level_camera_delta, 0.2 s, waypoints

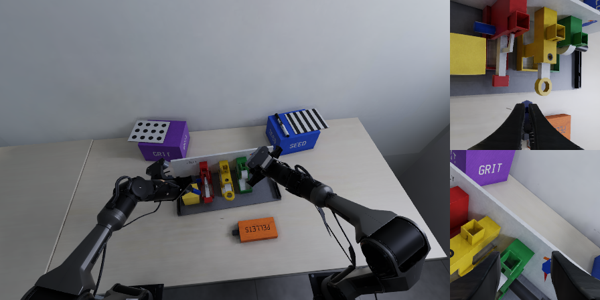R 79 669 477, -48 49 72, 67 -32 67, 44. L -143 664 364, 48 76 44, 81 -57 12, 5. Camera 874, -2 79 62, 100 3 0

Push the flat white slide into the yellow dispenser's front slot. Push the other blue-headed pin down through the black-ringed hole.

R508492463522469495493 L563498508475493466495
